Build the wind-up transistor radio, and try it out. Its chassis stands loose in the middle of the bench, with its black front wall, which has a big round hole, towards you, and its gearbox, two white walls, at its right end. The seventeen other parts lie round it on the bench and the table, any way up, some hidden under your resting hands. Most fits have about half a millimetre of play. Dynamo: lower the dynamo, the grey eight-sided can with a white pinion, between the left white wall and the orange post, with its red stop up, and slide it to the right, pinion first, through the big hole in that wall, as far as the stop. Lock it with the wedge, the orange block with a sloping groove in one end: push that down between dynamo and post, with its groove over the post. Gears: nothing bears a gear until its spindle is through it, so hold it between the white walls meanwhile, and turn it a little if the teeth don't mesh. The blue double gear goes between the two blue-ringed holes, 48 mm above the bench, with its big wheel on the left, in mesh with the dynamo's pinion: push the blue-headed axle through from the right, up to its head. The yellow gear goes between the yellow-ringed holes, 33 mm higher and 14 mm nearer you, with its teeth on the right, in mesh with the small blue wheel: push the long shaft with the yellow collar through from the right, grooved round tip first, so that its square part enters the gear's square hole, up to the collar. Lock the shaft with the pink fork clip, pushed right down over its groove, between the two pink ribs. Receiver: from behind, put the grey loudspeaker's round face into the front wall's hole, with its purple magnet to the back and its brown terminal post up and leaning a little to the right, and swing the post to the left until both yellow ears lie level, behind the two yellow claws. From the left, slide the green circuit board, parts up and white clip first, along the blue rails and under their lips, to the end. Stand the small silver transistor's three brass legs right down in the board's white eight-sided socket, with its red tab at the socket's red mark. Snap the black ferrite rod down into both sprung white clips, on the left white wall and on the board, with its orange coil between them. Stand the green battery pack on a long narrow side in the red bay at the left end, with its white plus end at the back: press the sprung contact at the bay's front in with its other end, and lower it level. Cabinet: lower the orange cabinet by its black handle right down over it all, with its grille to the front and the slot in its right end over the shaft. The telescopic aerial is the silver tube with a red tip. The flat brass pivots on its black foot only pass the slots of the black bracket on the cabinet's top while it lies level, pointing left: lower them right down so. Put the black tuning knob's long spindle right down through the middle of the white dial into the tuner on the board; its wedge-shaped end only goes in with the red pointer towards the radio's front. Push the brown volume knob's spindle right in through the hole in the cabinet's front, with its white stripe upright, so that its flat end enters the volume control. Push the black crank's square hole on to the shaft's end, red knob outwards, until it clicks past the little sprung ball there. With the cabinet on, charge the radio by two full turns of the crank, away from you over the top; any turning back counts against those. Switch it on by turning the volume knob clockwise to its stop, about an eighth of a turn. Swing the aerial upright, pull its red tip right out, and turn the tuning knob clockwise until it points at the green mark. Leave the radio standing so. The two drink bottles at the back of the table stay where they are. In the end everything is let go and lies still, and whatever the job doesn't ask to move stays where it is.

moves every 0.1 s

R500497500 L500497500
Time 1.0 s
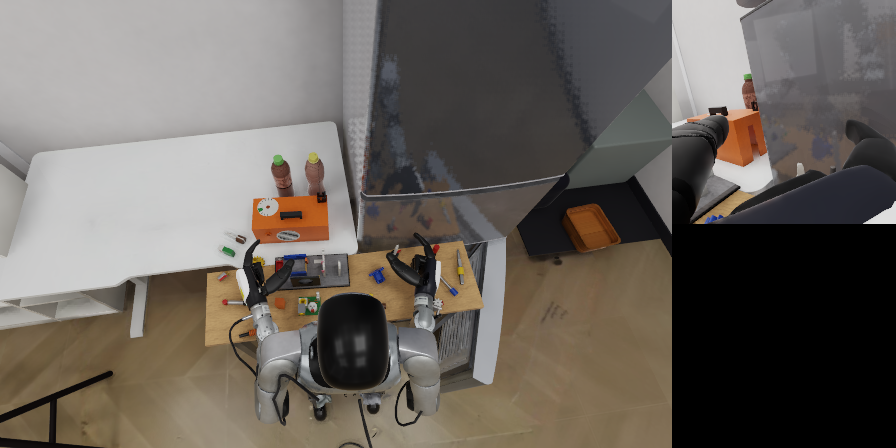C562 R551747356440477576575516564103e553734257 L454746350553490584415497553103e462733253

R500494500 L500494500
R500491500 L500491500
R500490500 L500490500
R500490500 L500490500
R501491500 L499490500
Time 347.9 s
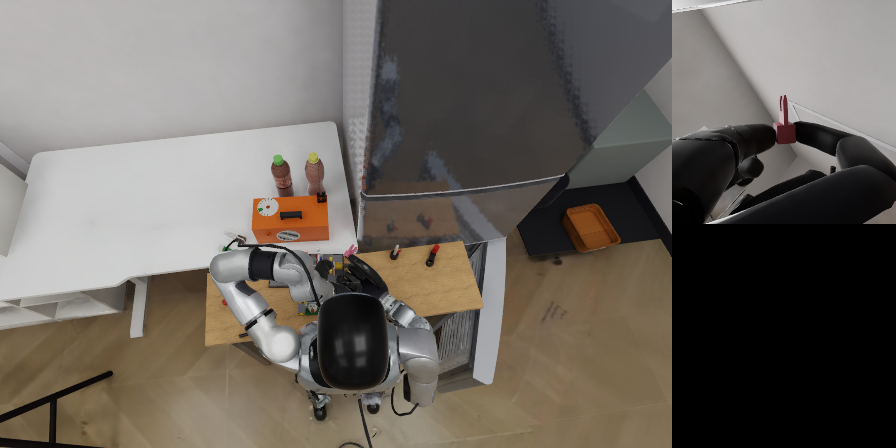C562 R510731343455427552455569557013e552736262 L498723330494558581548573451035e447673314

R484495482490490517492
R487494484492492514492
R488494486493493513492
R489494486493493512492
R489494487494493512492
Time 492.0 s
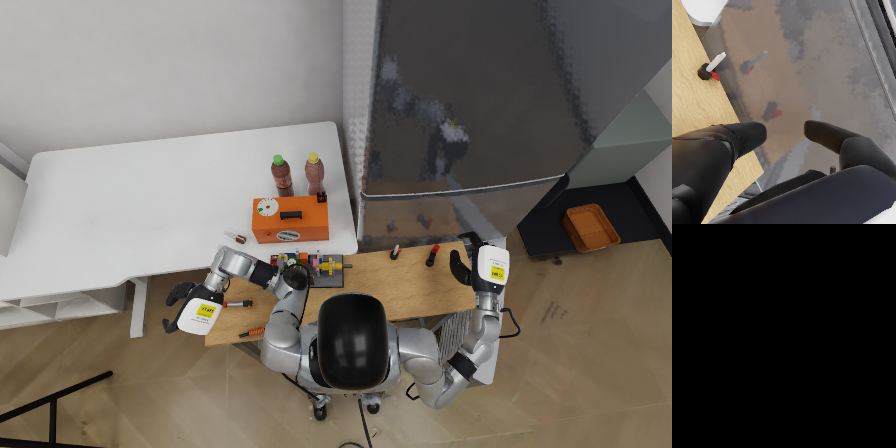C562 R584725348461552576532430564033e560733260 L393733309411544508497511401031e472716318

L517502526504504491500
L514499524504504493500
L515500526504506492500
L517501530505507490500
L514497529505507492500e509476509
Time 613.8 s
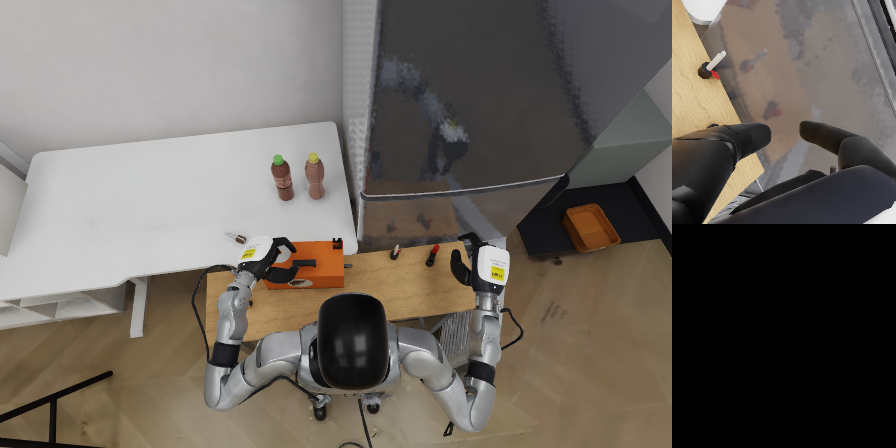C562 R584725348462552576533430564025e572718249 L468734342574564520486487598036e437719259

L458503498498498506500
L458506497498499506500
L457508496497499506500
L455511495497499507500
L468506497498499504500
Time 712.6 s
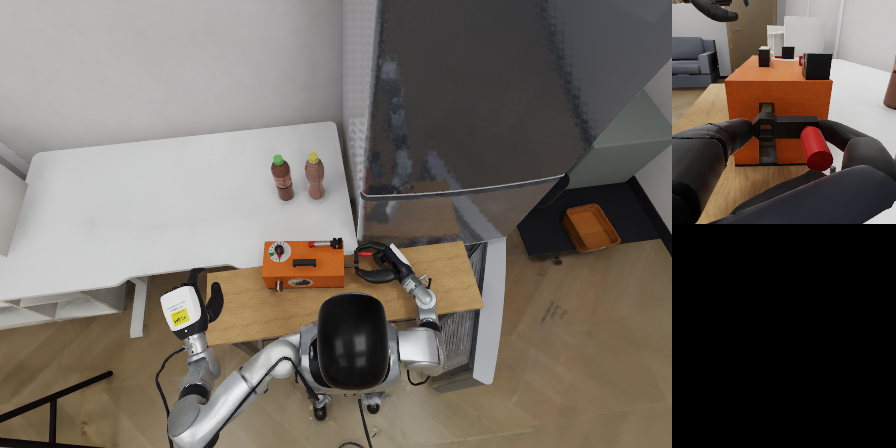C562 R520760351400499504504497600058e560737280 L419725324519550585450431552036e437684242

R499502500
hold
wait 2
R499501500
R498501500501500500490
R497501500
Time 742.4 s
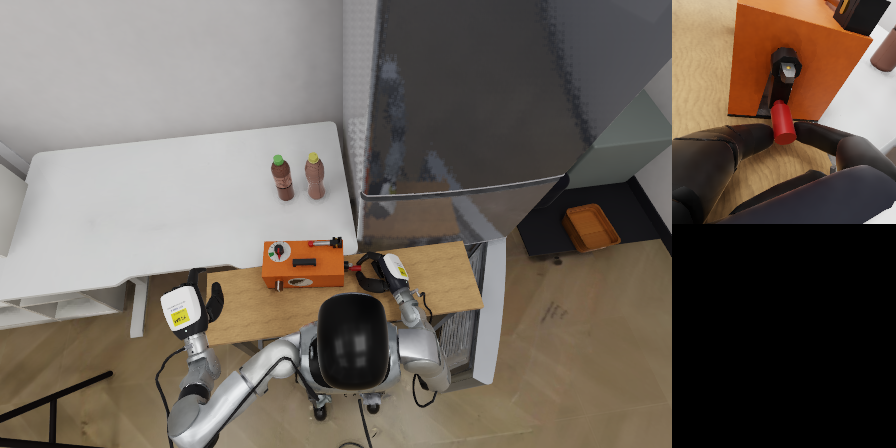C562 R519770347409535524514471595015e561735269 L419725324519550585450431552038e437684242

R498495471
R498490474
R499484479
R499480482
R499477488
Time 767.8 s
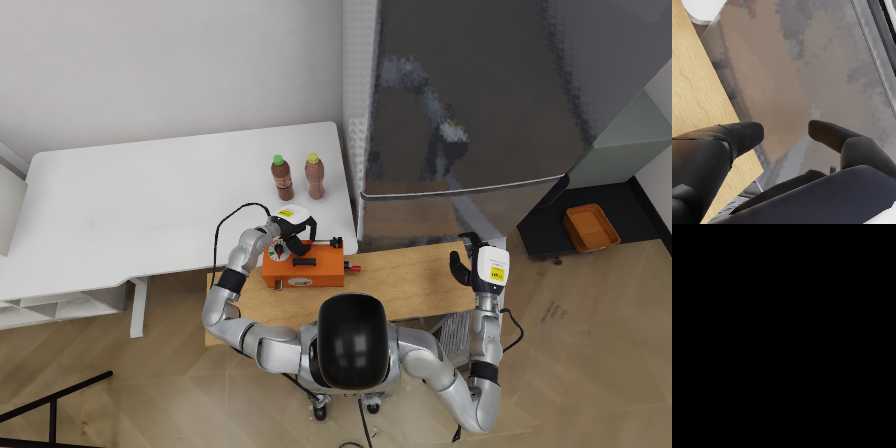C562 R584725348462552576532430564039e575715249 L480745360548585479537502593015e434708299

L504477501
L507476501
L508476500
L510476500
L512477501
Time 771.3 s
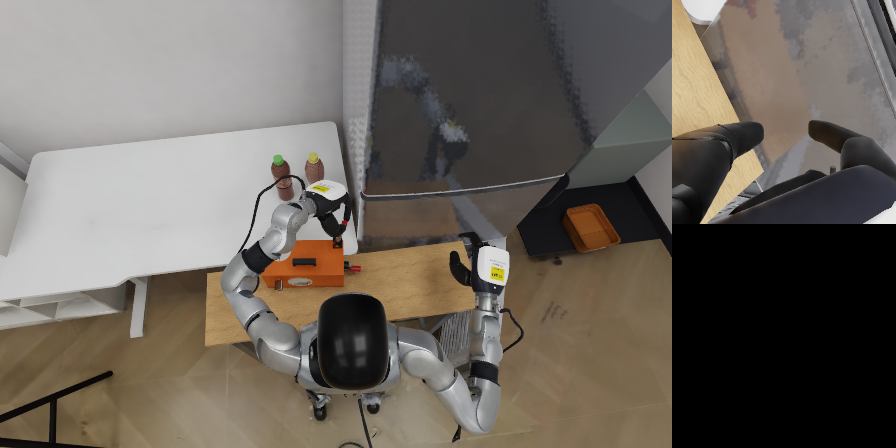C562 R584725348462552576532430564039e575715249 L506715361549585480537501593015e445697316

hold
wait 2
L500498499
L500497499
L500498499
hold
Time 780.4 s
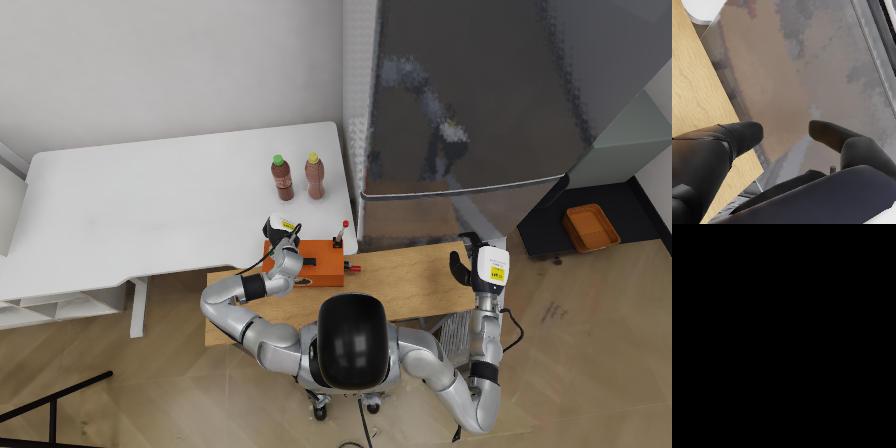C562 R584725348462552576532430564040e575715249 L459745355474597499501501600039e435699305

Le501496503
Le501496503
hold
L502501499
L502499500
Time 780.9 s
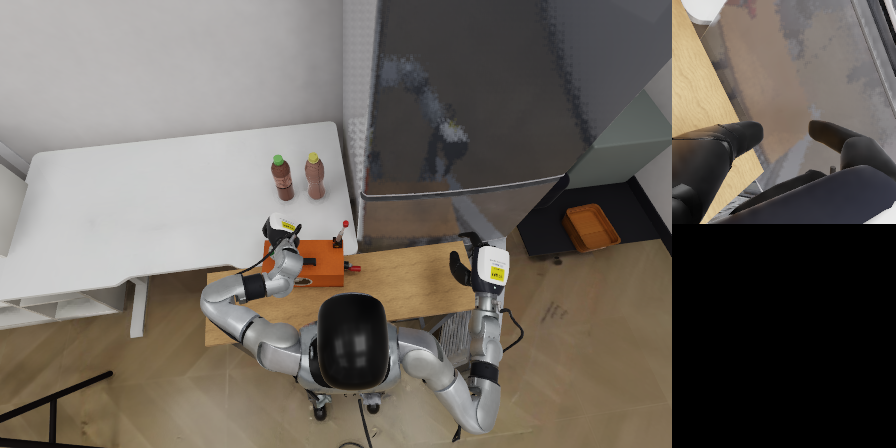C562 R584725348462552576532430564040e575715249 L459745355474596500501501600039e435698305

hold
L501498501
hold
hold
hold
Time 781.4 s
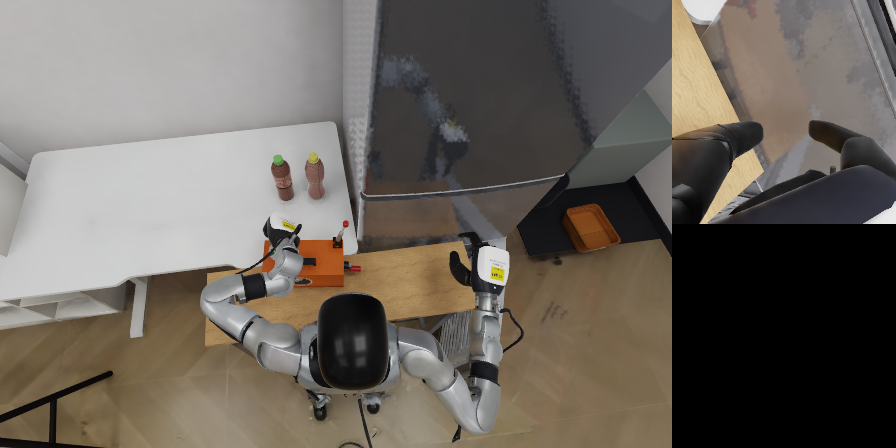C562 R584725348462552576532430564040e575715249 L459745355474597500501500600039e435698305

L500501500500500500460
L500501500500500500460
L500500500500499500481
L500500500500499500481
L499500500500499500481
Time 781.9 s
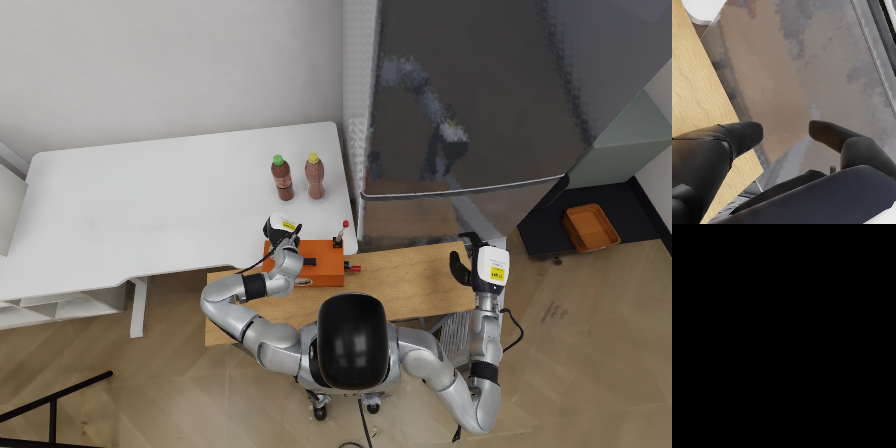C562 R584725348462552576532430564040e575715249 L459745355474597500501500600025e435698305

hold
hold
L499500501500507501490
L499500501500515501490
L500500500500520501490
L500500499499521500490
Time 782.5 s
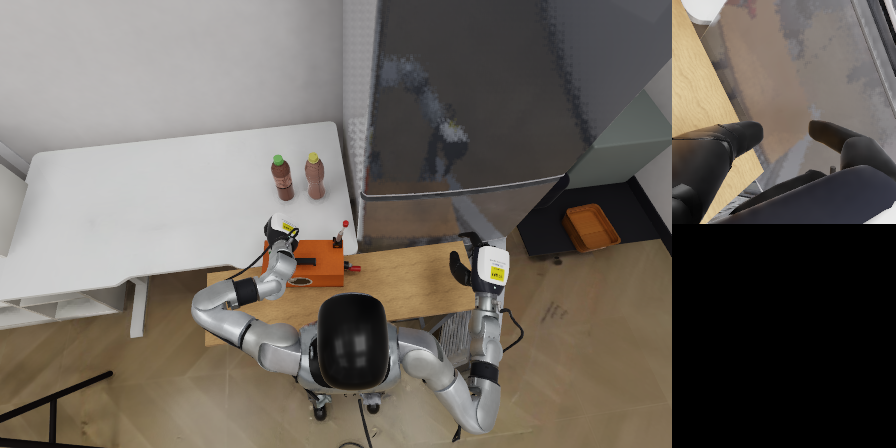C562 R584725348462552576532430564040e575715249 L458745355473596505518500598025e431695300

L500500499499521500490
L500500499499521500490
L499500499499520499490
L498501499499520499490
L498501500499519499490
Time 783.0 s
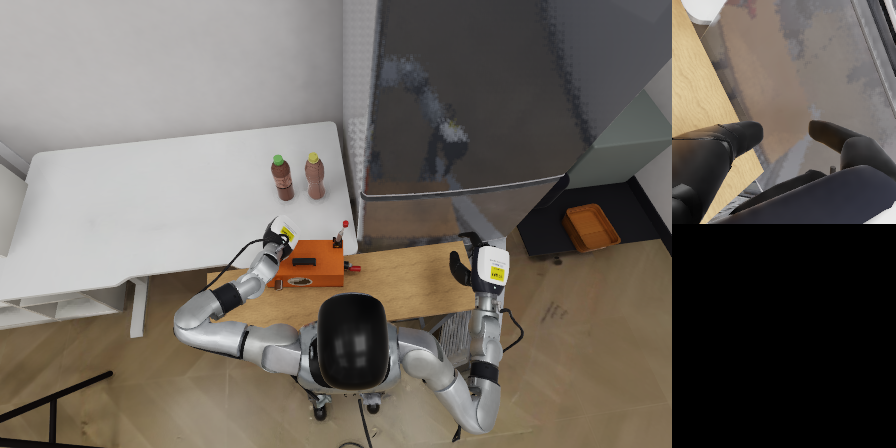C562 R584725348462552576532430564040e575715249 L458745355476596513549500587025e427687290

L497501500498519499490
L497500500498518499490
L497499500498519498490
L498498501499518498490
L498498501500519498490
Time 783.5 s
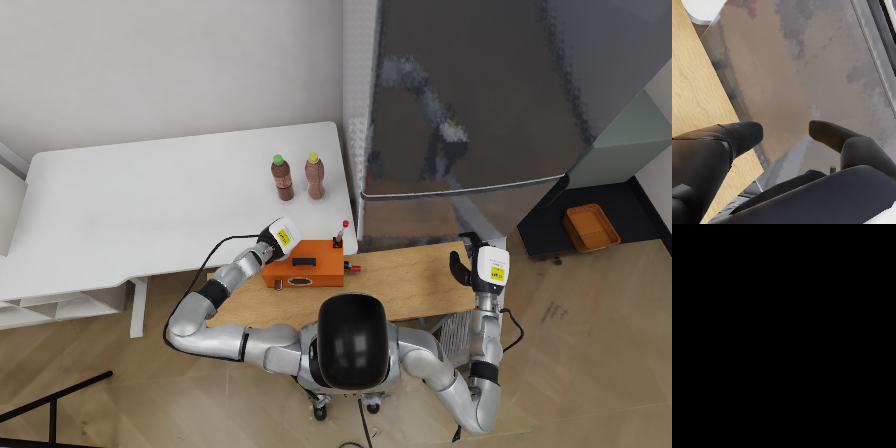C562 R584725348462552576532430564040e575715249 L457745355482596519573500568025e427683287

L498497501500519498490
L499496502500519498490
L500495502500519498490
L500494502501519497490
L500494503501519497490
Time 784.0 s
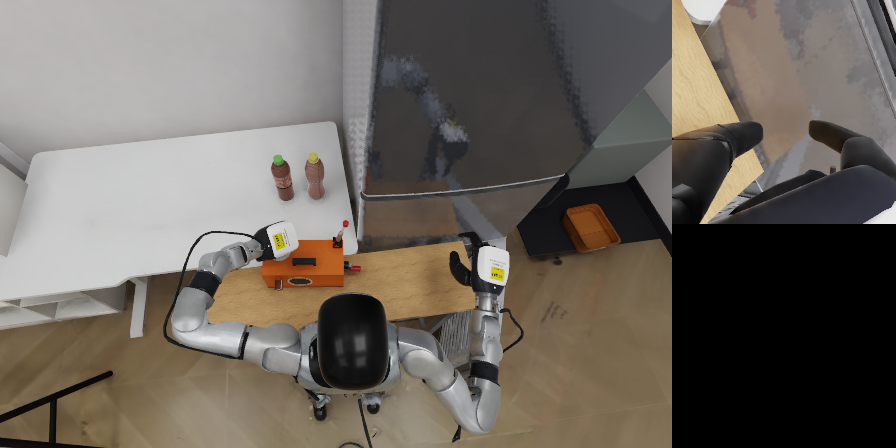C562 R584725348462552576532430564040e575715249 L456745356489596524591500541025e427684290

L501494503501519497490
L501497501500513499490
L500499499500506500490
L500500499500502500490
hold
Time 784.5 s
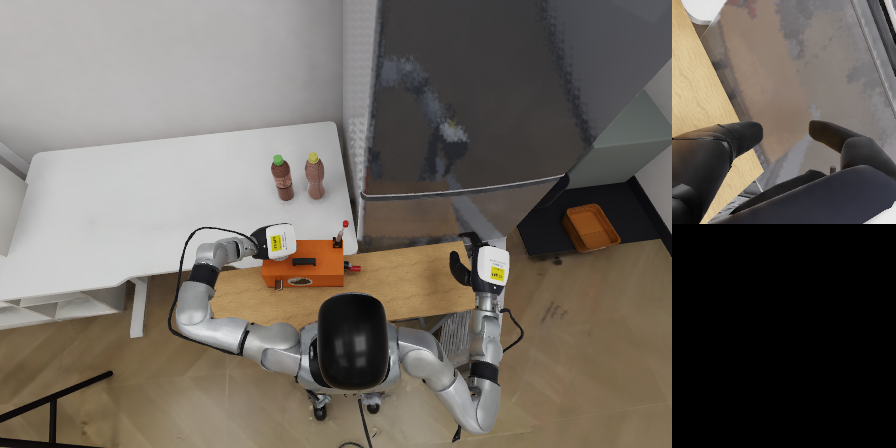C562 R584725348462552576532430564040e575715249 L456745356492596527597502524025e428685293

hold
L500499500499497498490
L500500500499497498490
L501498500499497498536
L502497501499498498536
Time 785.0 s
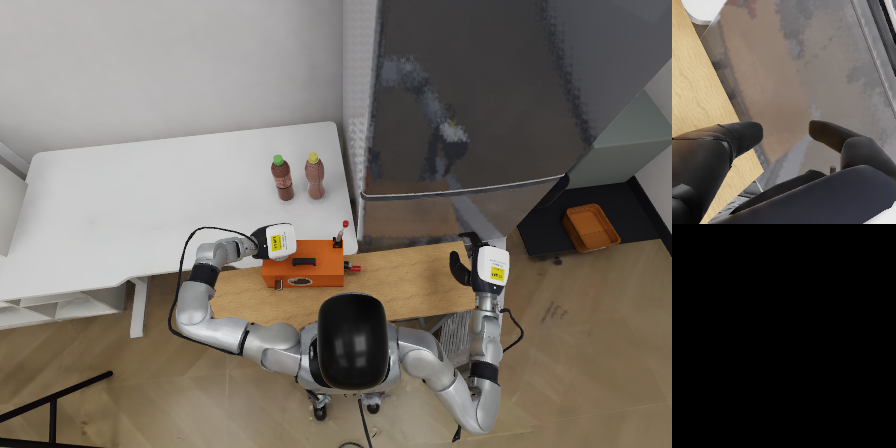C562 R584725348462552576532430564040e575715249 L456745356491596526597502526034e428685293

L502498500499499499527
L505496500500500497507
L507491500501501497505
L507486501501501497505
L507483501501501497500
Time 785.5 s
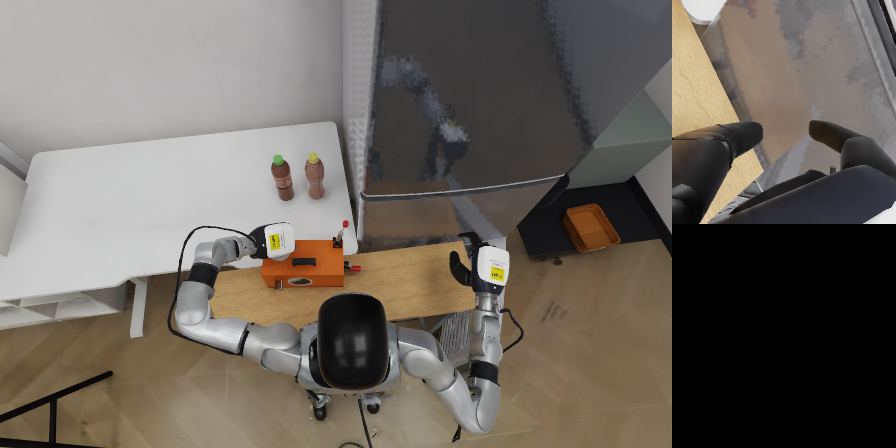C562 R584725348462552576532430564040e575715249 L455744356489596525596504527046e428685293

L508482500500501496500
L507482501501501497500
L506482501501501497500
L506482501501501497500
L507482500501501496500
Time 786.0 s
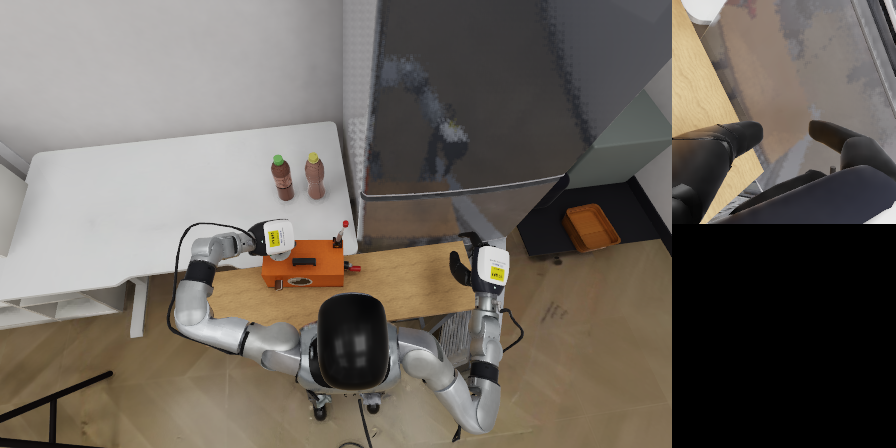C562 R584725348462552576532430564040e575715249 L455739356490596525596503526046e429683293

L500475513505496497500
L493467526508491497500
L487470535511488497500
L485477535512487497500
L486483532511488497500
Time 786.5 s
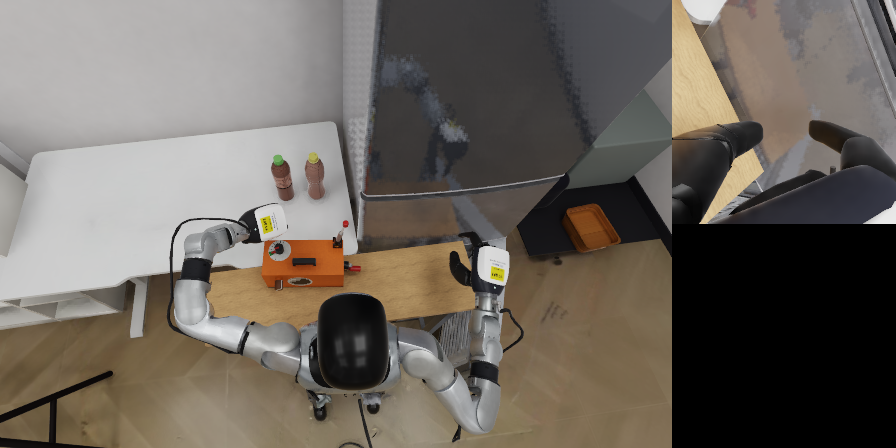C562 R584725348462552576532430564040e575715249 L448732365484593533591501540046e429682294

L484486533513488498500
L481490534513487498500
L483491530513488498500
L482491531514488498500
L478492531515487499500
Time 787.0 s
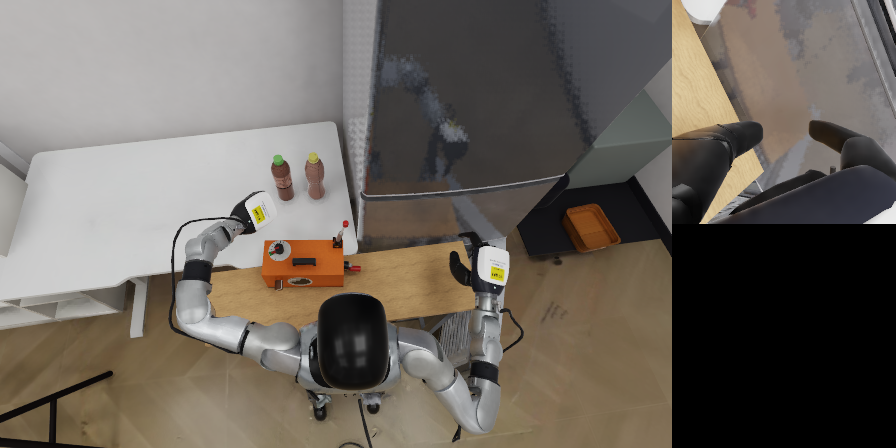C562 R584725348462552576532430564040e575715249 L439732376476587542582496557046e429685294

L483492527513489499500
L480491527514487499500
L476493527516486498500
L473493527518483497500
L473490527520483497500
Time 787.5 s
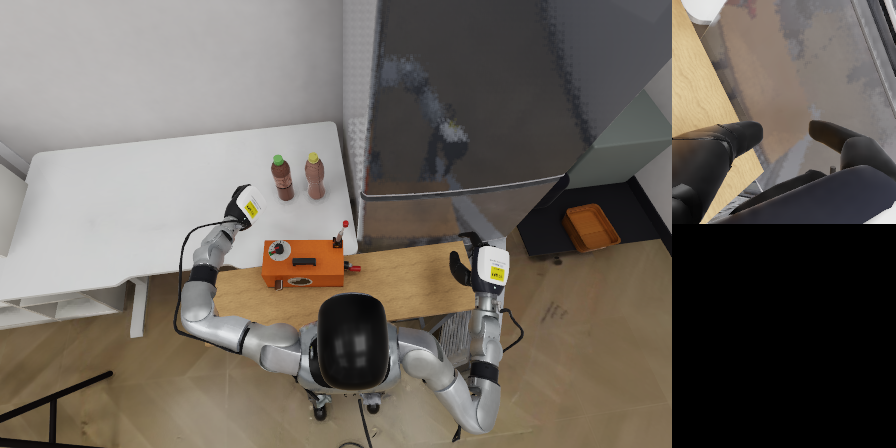C562 R584725348462552576532430564040e575715249 L428736385465579550568485572046e429691295

L477487523520483496500
L481486520520484494500
L484486514519484492500
L488487511519485490500e504525499
L491489506518486488500e504525497
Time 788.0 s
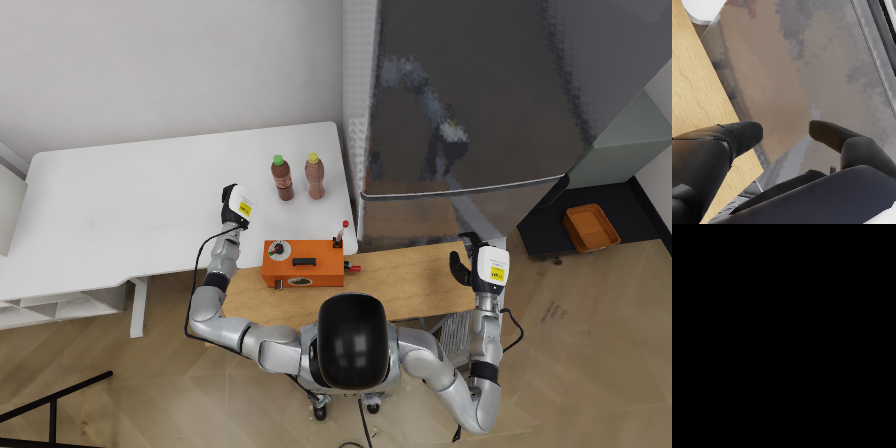C562 R584725348462552576532430564040e575715249 L421739389458572555548466581047e430700296

L495486505518487487500
L497486501517488486500
L501491498515489484500
L502495494513490482500
L503495492512492482500
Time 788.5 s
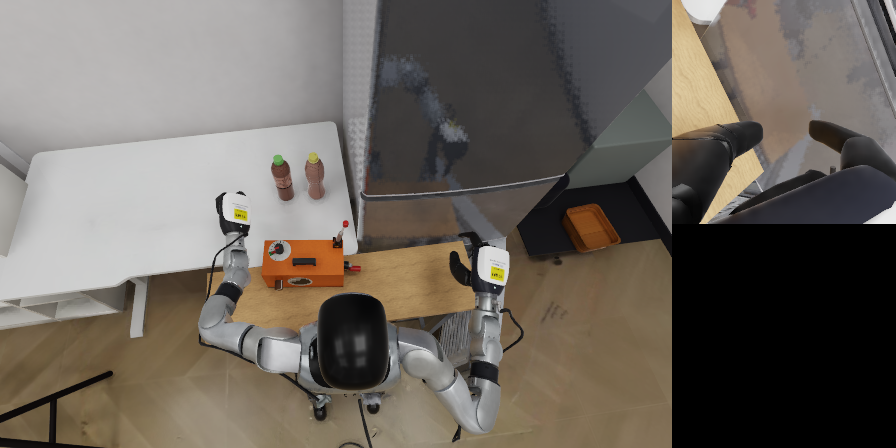C562 R584725348462552576532430564040e575715249 L420743387463572559518443580047e432710293

L504496490512493481500
L505496489512494480500
L504496487511494479500
L503496485511495480500
L502495482511495480500
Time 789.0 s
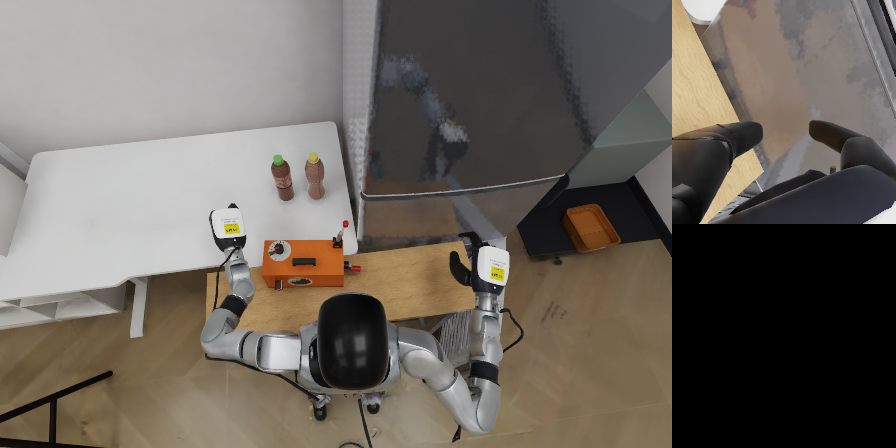C562 R584725348462552576532430564040e575715249 L419749378478575562488435575047e432715286

L502494480511496479500
L500491476511497479500
L500490472512498479500
L500484470513499481500
L500479470514500484500
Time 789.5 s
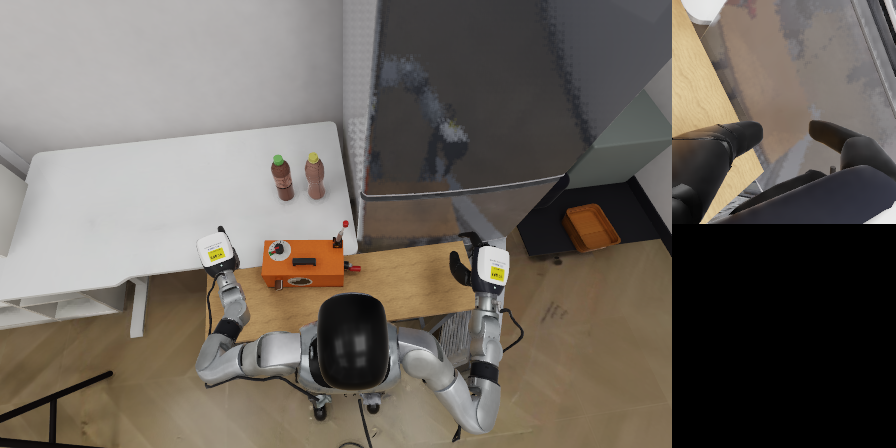C562 R584725348462552576532430564040e575715249 L416753362495574567460437567047e432716272

L500475473513501487500
L502472473513503490500
L503469472512503492500
L504468470512504492500
L506471481511504495500
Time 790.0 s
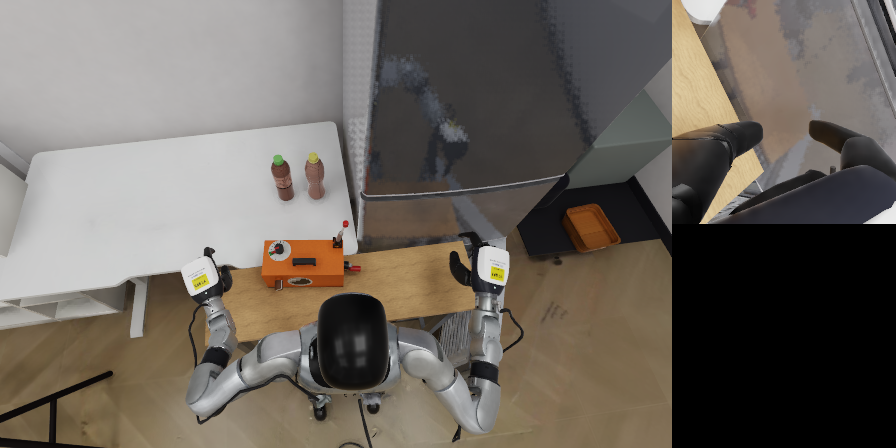C562 R584725348462552576532430564041e575715249 L414749345505567574448439560047e432709256

L508469482511504496500
L509469477510504497500
L509468469510504496500
L509470480509504497500
L512464476510506497500
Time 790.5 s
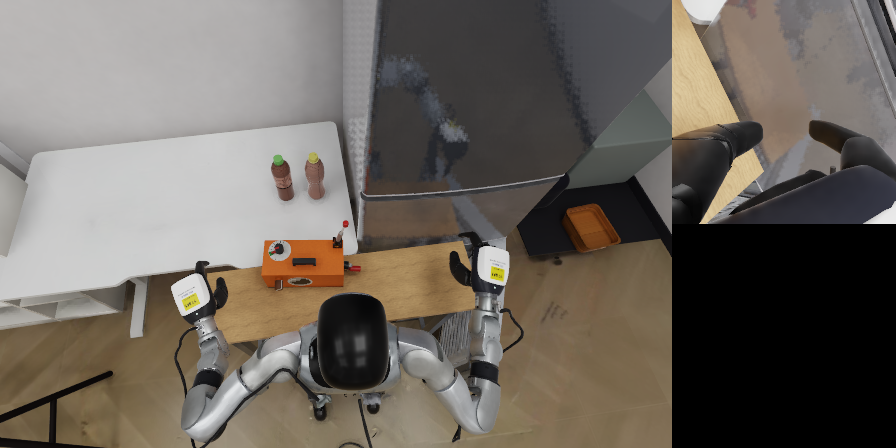C562 R584725348462552576532430564041e575715249 L415741333510561579446437556047e436700245

L514458467510507497500
L517455465509507497500
L518455475509507497500
L514464494509506499500
L507474506508504501500
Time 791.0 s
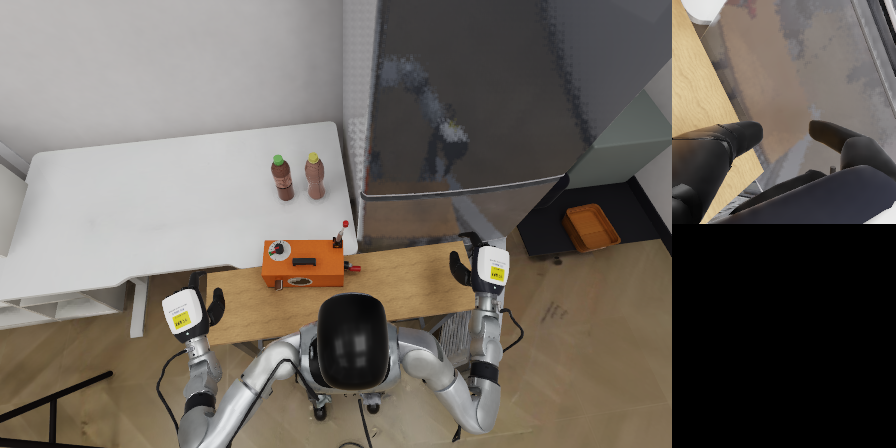C562 R584725348462552576532430564041e575715249 L418729322518554582448434555047e441689237

L503485508506502502500
L501493502
L500496499
L501498498
L501498498
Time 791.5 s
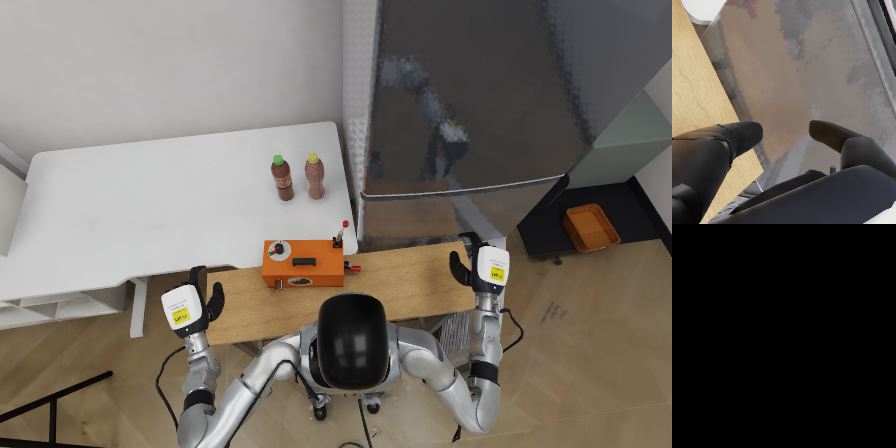C562 R584725348462552576532430564041e575715249 L419725325518551584451431552047e440690238

L501498498
L502498498
L502498499
L502499500
hold
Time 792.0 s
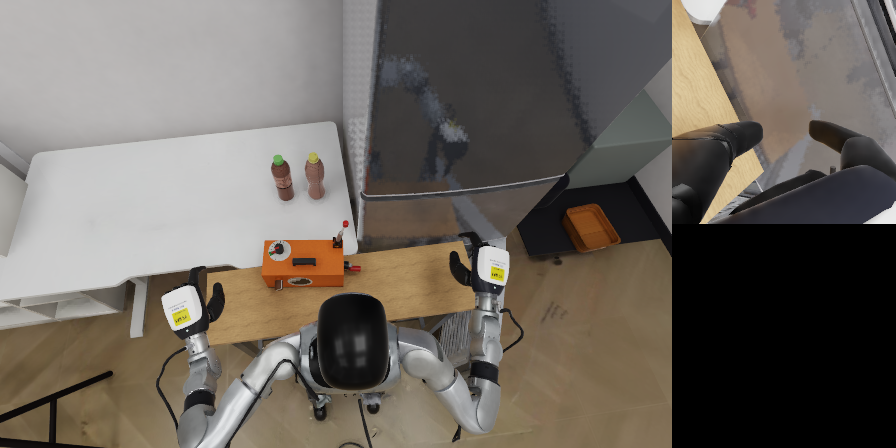C562 R584725348462552576532430564041e575715249 L419725324518550585450430552047e441690238

hold
hold
hold
hold
hold
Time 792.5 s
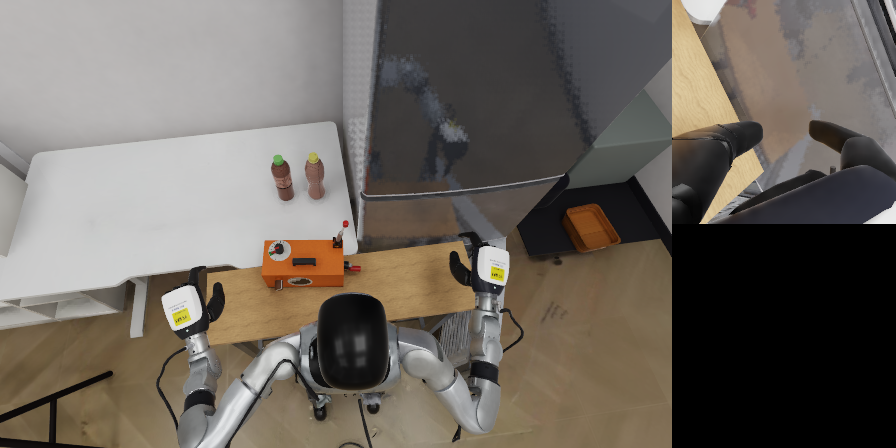C562 R584725348462552576532430564041e575715249 L419725324518550585450430552047e441690238

hold
hold
hold
hold
hold
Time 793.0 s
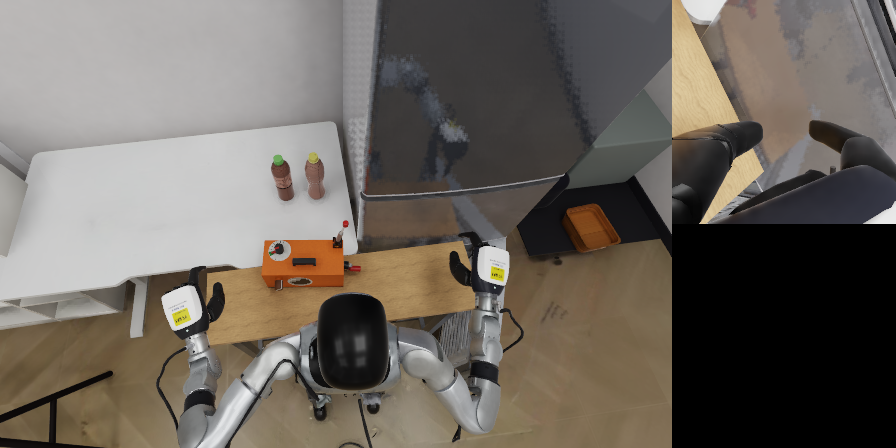C562 R584725348462552576532430564041e575715249 L419725324518550585450430552047e441690238

hold
hold
hold
hold
hold
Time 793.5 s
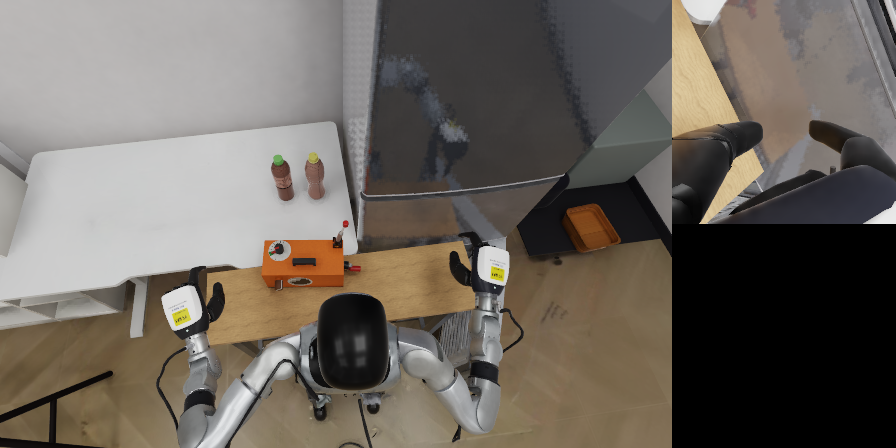C562 R584725348462552576532430564041e575715249 L419725324518550585450430552047e441690238

done
